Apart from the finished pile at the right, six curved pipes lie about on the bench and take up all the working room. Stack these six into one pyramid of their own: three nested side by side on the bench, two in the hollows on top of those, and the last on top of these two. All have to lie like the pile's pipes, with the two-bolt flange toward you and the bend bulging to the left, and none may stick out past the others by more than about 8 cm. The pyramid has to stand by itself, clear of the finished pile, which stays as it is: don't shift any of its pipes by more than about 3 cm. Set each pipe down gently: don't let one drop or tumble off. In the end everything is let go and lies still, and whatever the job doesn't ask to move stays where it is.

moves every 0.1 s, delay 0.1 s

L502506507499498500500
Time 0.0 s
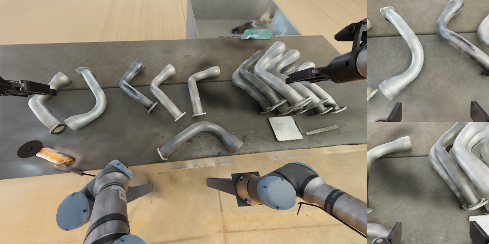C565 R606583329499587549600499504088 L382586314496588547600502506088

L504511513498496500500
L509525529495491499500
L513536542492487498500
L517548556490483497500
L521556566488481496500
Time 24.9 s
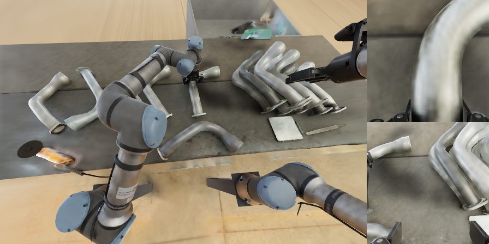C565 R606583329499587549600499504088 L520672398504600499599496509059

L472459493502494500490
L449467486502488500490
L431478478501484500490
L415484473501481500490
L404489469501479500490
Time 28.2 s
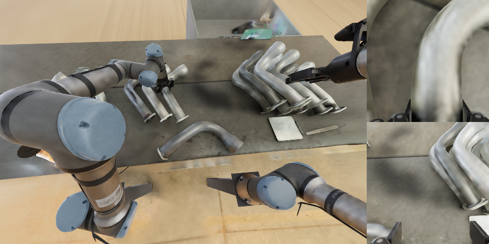C565 R606583329499587549600499504088 L473672384507600503589492544059

L499503499499500500514
L499503499500500500514
L499503499
L499503499
L500503498
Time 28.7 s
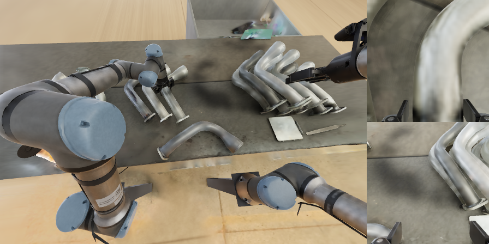C565 R606583329499587549600499504088 L473673384507600503589492544073

L500502499
hold
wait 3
L500488500
L499478499
L503466493499504501500
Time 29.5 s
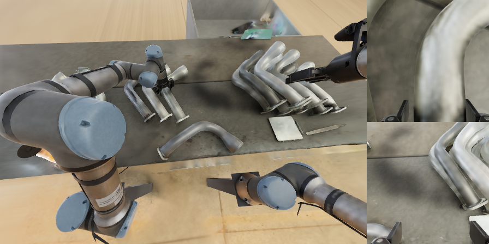C565 R606583329499587549600499504088 L472673383507600502589493544073

L507456488499508502500
L518458472498517505500
L529463459497525507500
L539469446496532510500
L546472438496538512500
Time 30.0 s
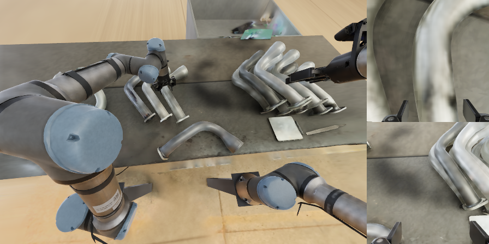C565 R606583329499587549600499504088 L476663378504600500594497533073

L550474433497541513506
L551475431498542514506
L552476430499543514507
L552477429500543514507
L552477429501543514505
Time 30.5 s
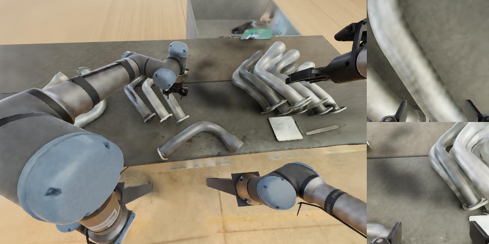C565 R606583329499587549600499504088 L490656358489599498599511492077

L552477429502544514500
L552477429504544514505
L553476429505544514500
L553476429506544513505
L553476430507544512500
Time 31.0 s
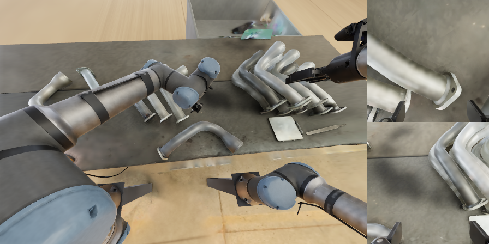C565 R606583329499587549600499504088 L506650337476597509583525450082

L553477430509543511500
L553478431510543511500
L548486438509538509500
L542494445509534507500
L528511463506524505500
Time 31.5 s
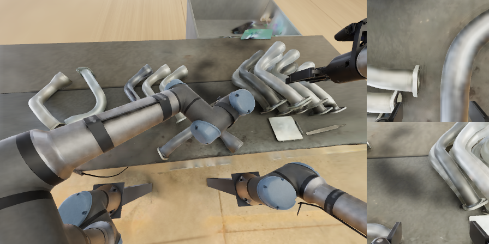C565 R606583329499587549600499504088 L522644316473592529550539423085

L516526479504516503500
L505536494502509502500
L498542505501505501500
L496534507
L496523506
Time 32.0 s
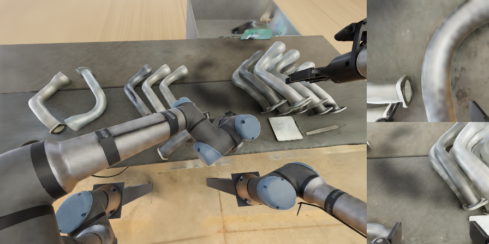C565 R606583329499587549600499504088 L527651310475590537535544417085

L497513504
L498506502
L499502501
hold
hold
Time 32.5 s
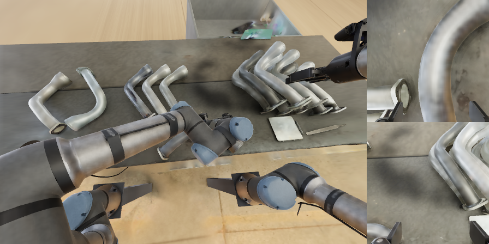C565 R606583329499587549600499504088 L526656312476589537534544417085

L501498500
L501498499
L501498499
L501498500
hold
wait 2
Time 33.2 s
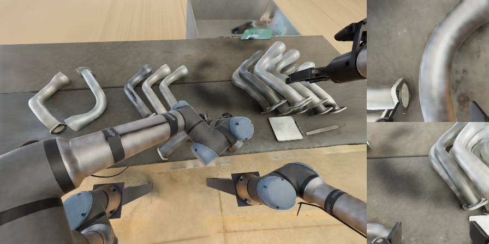C565 R606583329499587549600499504088 L526656312475589537534544417085

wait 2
L497509503
L495518507
L490535513
L486551520
L485553520
L486550519
L489537514500500500460
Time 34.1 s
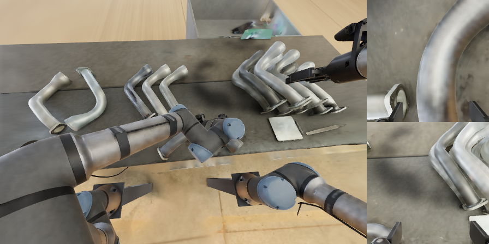C565 R606583329499587549600499504088 L524665315476589538534544417085

L492525509500500500460
L495515505500500500460
L496509503
L497506502499500501460
L497504502500499501460
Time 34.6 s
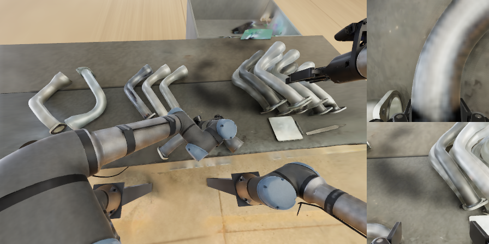C565 R606583329499587549600499504088 L522672318477590538534544417058

L498503501500499501460
L498502500499499501460
L500500500500500500460
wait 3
L500499499
L499498499
L501494497
L501491497500500500530
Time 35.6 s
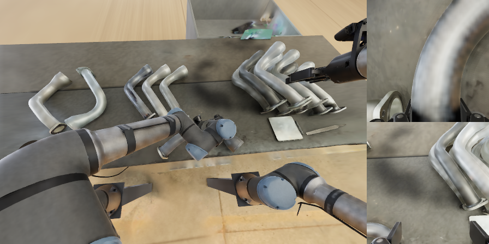C565 R606583329499587549600499504088 L522673319476589538534544417058

L501489497500500500530
L501486497500500500525
L502483499500500499525
L502471500500500499491
L500463500500499500474
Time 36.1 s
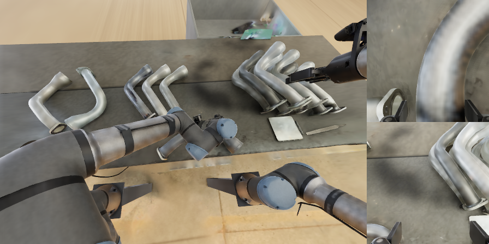C565 R606583329499587549600499504088 L521671318476589538534544417081

L494448506500495500460
L488437511501492500460
L474437525501483501460
L463442534501476501460
L452453544501468502460
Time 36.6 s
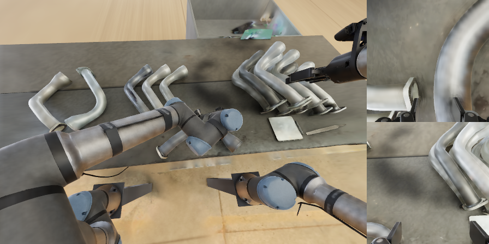C565 R606583329499587549600499504088 L519657321473589536540544420046

L444461551501463502460
L439466555501460502464
L436470558500459502477
L435473558500458502489
L434473559500457502495
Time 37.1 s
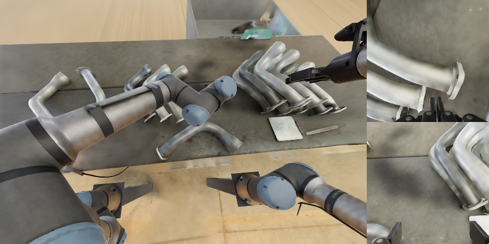C565 R606583329499587549600499504088 L502645336460589524566546440004

L434474558500457502500
L434474558499457502500
L434474558499457502500
L435474558499457502500
L435474558499457502500
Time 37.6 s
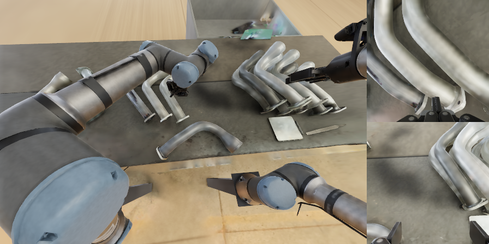C565 R606583329499587549600499504088 L483638355452588504584547474000

L435474558498457502500
L438480555498459502500
L442486552498462502500
L452505543498468502500
L461521534499474501500
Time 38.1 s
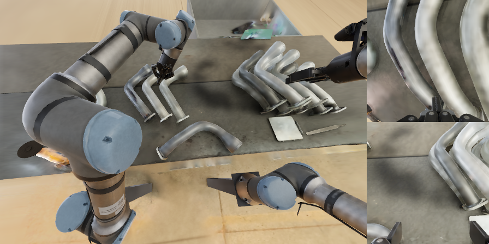C565 R606583329499587549600499504088 L463632374454587480586549514000

L473532523499482501500
L483538514500488500500
L490530507500493500500
L495521503500496500500
L498512501
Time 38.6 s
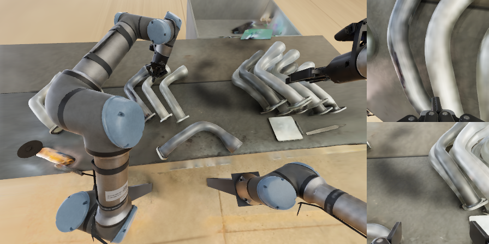C565 R606583329499587549600499504088 L456641380457586473583549527000

L499505500
hold
hold
hold
hold
L506499493500504500514
